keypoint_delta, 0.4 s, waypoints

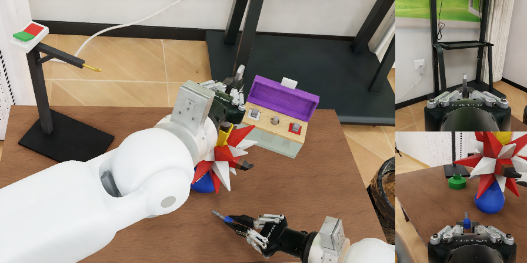R 205 817 396, -74 46 49, 55 -1 84, 14. L 158 516 519, 46 26 85, 88 -5 -47, 7. Camera 1130, 13 79 60, 99 -16 0

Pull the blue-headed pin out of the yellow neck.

R500528497508501510493502486 L465462518510502491524510484
